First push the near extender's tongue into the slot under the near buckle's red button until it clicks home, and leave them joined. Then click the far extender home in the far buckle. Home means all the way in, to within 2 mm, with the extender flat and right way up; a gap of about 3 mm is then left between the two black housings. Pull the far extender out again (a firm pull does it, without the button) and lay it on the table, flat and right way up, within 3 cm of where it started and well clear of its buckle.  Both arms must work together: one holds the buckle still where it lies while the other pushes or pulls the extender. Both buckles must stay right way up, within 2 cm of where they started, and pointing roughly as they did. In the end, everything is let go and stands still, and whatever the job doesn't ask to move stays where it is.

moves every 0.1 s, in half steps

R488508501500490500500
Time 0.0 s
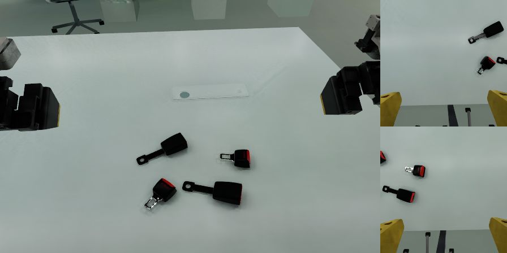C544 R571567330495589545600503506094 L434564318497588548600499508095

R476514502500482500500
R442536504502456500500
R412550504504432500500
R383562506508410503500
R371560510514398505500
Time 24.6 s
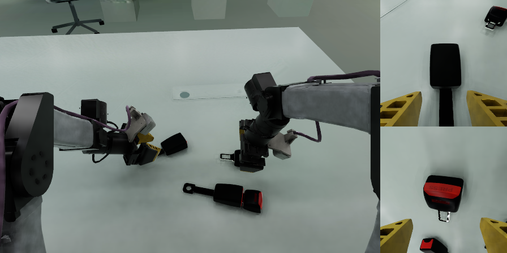C544 R537631356484596524491523403074 L476633366576551540547498412049

R510504505500502494500 L498494500
R506500504 L498494498
R504498504 L498494498
R502498504 L498494498
R502498504 L498494498
R504510506502502498500 L498506498
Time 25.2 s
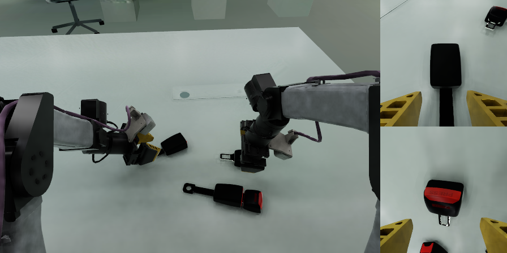C544 R538631356485596524490523403074 L475633366576551540547498412049

R503520508502506498500 L498516498
R503536512502506500500 L498532500
R503548512500506500500 L500546500
R503552510 L500558498
R503550510 L500568494
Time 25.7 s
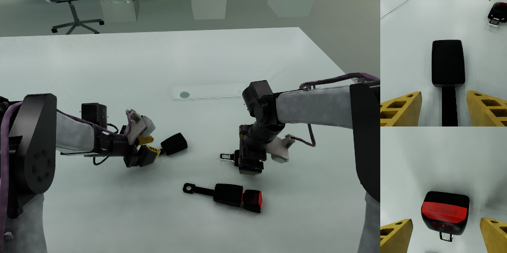C544 R538638359487596524489523403074 L475636367576550541548501412049

R503538508 L500562494494502500500
R501530508 L500550496
R502522506 L500540498
R502524506 L500532498
R502524506 L500528498
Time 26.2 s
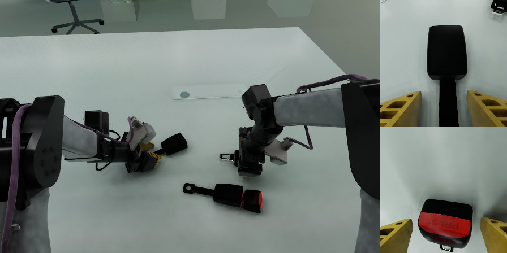C544 R538640359487596524488523403074 L475641367576551541547500412049

R502524506 L500524498
R502524506 L500524496
R502524506 L500524496
R502524504502502500460 L500524496
R502524504502502500460 L502524496
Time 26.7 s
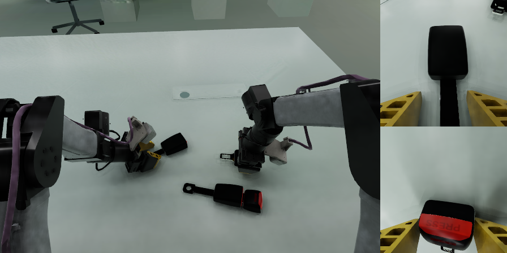C544 R538641360486596525488524404054 L475641367576551541547500412049

R502522502502502500460 L502524496
R502520498500502500460 L500524496
R502520498500502500460 L500524496
R502520496500500500460 L500524496
R504522496 L502526494496500500460
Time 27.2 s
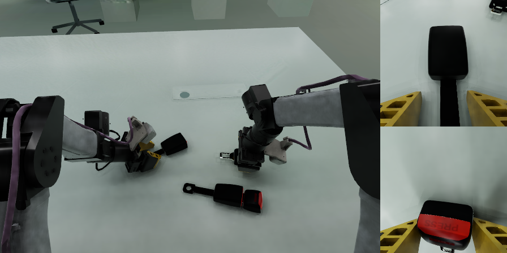C544 R538641360486596526488524404052 L475641367576550541547500412039

R502520496 L502526496496500500460
R502522496 L502522496496500500472
R502522494 L500522496496500502483
R502522494 L498522496496500502482
R504522494 L498522496496500502482
R503500492 L500522496
R503480490 L500522496
R492462499498494500490 L498518496
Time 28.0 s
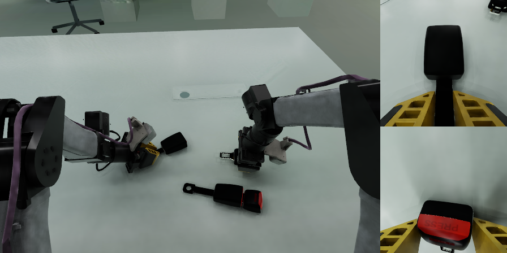C544 R538641360486596526488524404052 L475641367577550541547500412019

R483442511500488500490 L500512496
R453436547502468500490 L498512496
R423444575504450500490 L498512496
R400472590502432502490 L500512496
R384498581494420502490 L500512496
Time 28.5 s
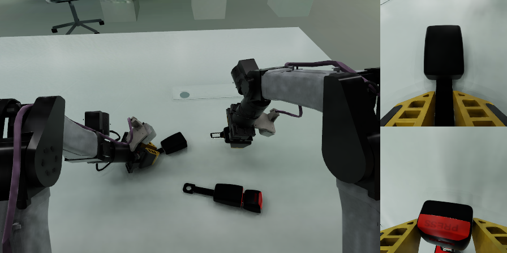C544 R529632377482595526508528404052 L475641367577550541547500412019

R392518563490420501490 L500512496
R402522552490426501490 L498512496
R430528521492442501490 L498512496
R454530497492458501490 L500512496
R474526476490474501490 L498512496
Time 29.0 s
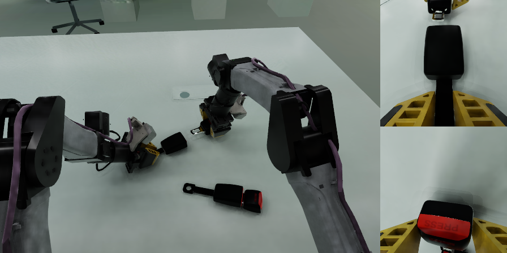C544 R516639388476596516541525412052 L475641367577550541547500412019

R481516481492484501490 L500512496
R481502491498488504490 L498512496
R480494495500492506490 L500512496
R480494497500492506490 L500512496
R480494497500494506490 L498512496
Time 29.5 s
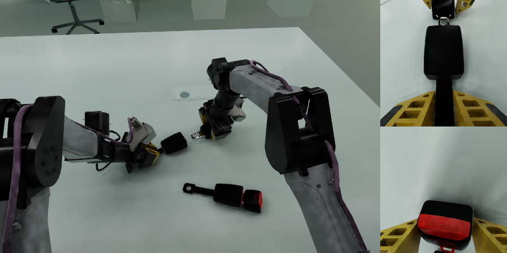C544 R516641387476596513544523413052 L475641367577550541547500412019

R480494497500494506490 L498512496
R480494495502494506490 L498512496
R482494495500494506490 L500512496
R482494495500494506490 L498512496
R482494493500494506490 L498512496
R480494493500494506490 L498512496
R480494493500494506490 L500512496
R482496493500494506490 L500512496
R482494493500496506490 L500512496
R482494493500496506490 L498512496
R483494491498494506490 L500512496
R482494493500496506490 L500512496
R482494493500496506490 L500512496
R480494493500494506490 L498512496
R483496491498496506490 L500512496
R482496493500496506490 L500512496
R482496493500496506490 L500510496
R483496491498496506490 L498512496
R483494491498496506490 L498512496
R482494493500496506490 L500510496
R482494493500496506490 L500510496
R487498491500496506490 L500508496
R491502487500498506490 L498504496
R483502483 L498504496
R473502478 L500504496
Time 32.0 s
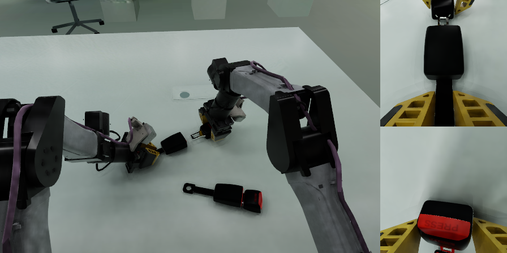C544 R515641387476596515544525414052 L475641367577550541547500411019

R463502478 L500504496
R460504473 L498504496
R454506471496498504490 L498504496
R452506467494496502490 L498504496
R452504467494496502490 L500504496
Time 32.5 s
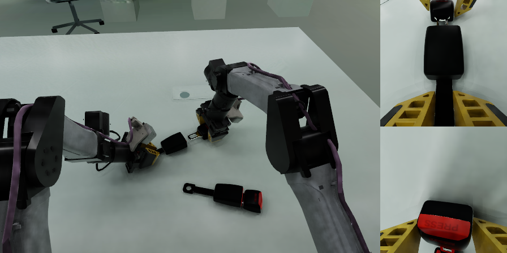C544 R513641387475596516544526414052 L475641367577550540546500411019

R500500500500500500490 L500500500500500500490
R500500500
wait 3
R499502490496498502490 L500502498496498500490
R499502484492498501490 L500506496494498500490
R495504482494498502490 L500506496494498500490
R491504483494498504490 L500504496
R487506481494498504490 L500504496
R481508479494498502490 L500504496
R478508476494498502490 L500504496
R474508474494498502490 L500504496
R470508472494498502490 L500504498
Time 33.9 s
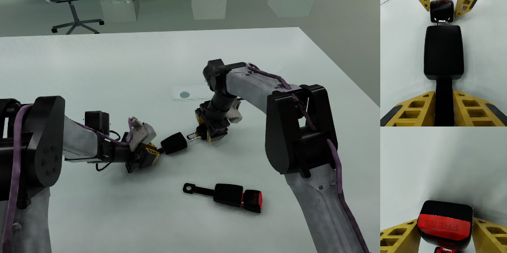C544 R512641386475596516543526413052 L475641367577550540546500411019

R466508470494498502490 L500504498
R458508467494496502490
R454506465494496502490
R452506463494496502490
R452506463494498502490
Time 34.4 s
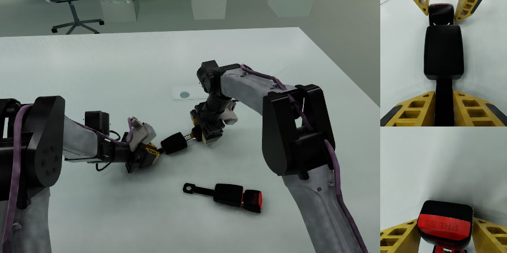C544 R508641384475595516543526413052 L475641367577550540547500412019

R445506458492496505490 L502502498
R437506454489492507490 L504500498
R431508447487490511490 L510498499500502498490
R431508445485488515490 L514494497500504498490
R439508450485488515490 L516494497
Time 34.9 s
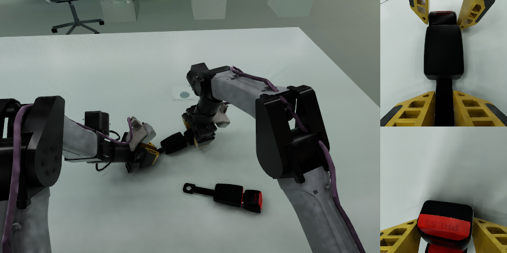C544 R502641381475596514545525414052 L475641367577550540547499412019

R500500500500500500490 L500500500500500500490
R500500500500500500490
hold
R492500493
R479502483496498504490 L506500498
R466506470491496507490 L508502499
R452506461487492513490 L512498499502504498490
R445506452485490515490 L516496499502506496490
R439506450485488517490 L518494497502506496490
R431506445483486519490 L522492497502508496490
R426506439483486521490 L526492496502508494490
R420506437480484523490 L528490496504510494490
R416506434480482523490 L530488496504510494490
R414506432480482525490 L530488496504510494490
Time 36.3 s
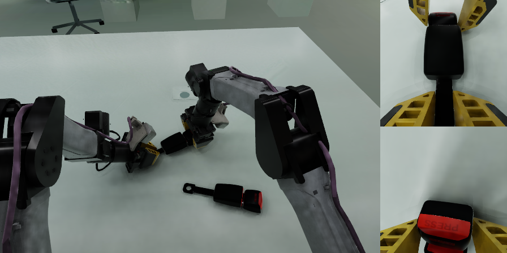C544 R501641380474595514545525414052 L475641366577550540547498412019

R416506434480482525490 L532486496506512494490
R410506430478482525490 L534486496507512492490
R407506426476480526490 L538484495507514492490
R407506426478480527490 L538484495507514492490
R407506428478480527490 L536484496507514492490
R407506428478480527490 L536484496507514492490
R407506426478480527490 L536484496507514492490
R407506428478480527490 L536484496507514492490
R407506428478480527490 L536484496509514493490
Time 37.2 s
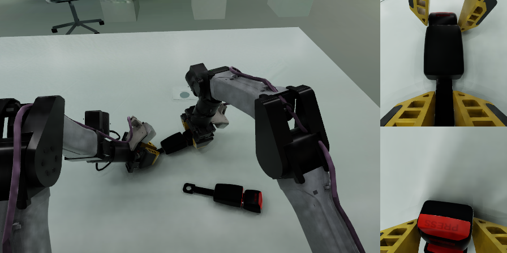C544 R501641380474595514545525414052 L475641366577550540547497412019

R407506426478480527490 L536484496509514493490
R407506428478480527490 L538484497509514493490
R407506428478480527490 L538484497509514493490
R430504443483484521490 L528488496506510494490
R450502461489490513490 L520492497504508496490
R469502478493494508490 L512496499502504498490
R490500493498498502490 L506500498500502500490
R510502505500502496490 L490508499500498504490
R531502514503506492490 L476518498500494506490
R543502523503506492490 L472518500499492508490
R556500528503504492490 L474520498499492508490
R564500532502502496490 L474520498497492508490
R572498537500500498490 L476520496497492508490
R560498534500496502490 L480518497497494508490
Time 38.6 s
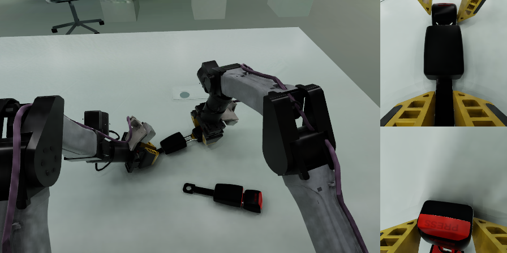C544 R511641385475596515542524413052 L475641366577550540548497412019

R533498522498490506490 L486516497500496506490
R510482501498490506490 L490514497500498506490
R503466488498494506490 L494512498
R512454463498504506490 L498508498502500504490
R528440446500512506490 L502506498
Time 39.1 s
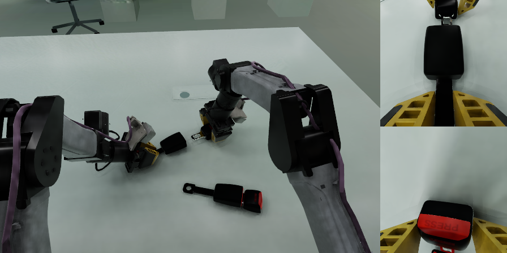C544 R517641384476596512543522412052 L475641366577550540548497412019

R534436446500516506490 L504506498502502502490
R539438458508522507490 L506504496
R540442471514528507490 L504504496
R547452457514530507490 L506502496504502502490
R531452480516524505490 L504502498
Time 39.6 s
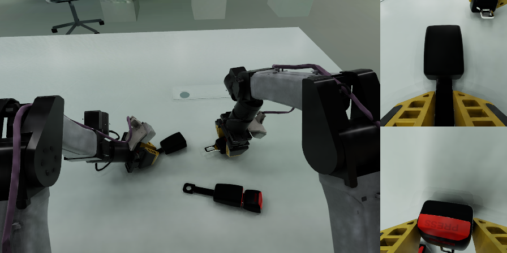C544 R527638368479597509530515406052 L475641366577550540548497412019

R531456486518524505490 L504502498
R535460484520526505490 L504502498
R544464465516530505490 L504502498
R546474465514528503490 L504502498502502502530
R540484479516526503490 L504502498502502502530
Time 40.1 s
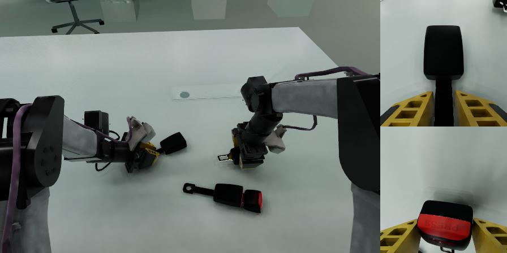C544 R536638358481597514515517403052 L475641366577550540547497412035

R520500499516518503490 L504502498502502502525
R507514509514512505490
R499508520514506505490 L500490500
R497504522514504505490 L500478500
R497502516510502503490 L500454500
